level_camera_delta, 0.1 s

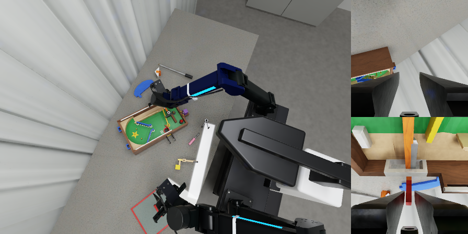R -93 891 385, -40 75 53, -86 -10 -50, 16. L -69 744 -105, -71 64 30, -65 -44 -62, 30. Camera 962, 0 96 28, 100 0 0

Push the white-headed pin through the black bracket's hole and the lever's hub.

R503496498500500500499 L500500500
